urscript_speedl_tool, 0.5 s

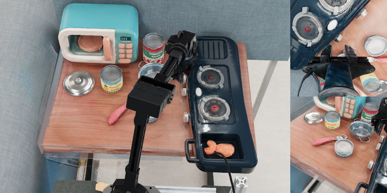R 107 1010 746, 0 100 1, -72 1 -70, 28. Camera 1102, 0 83 56, 100 0 0

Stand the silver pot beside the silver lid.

speedl(in_tool([-0.080, -0.025, 0.020, 0.00, -0.01, 0.28]), a=5)
rq_move(122)
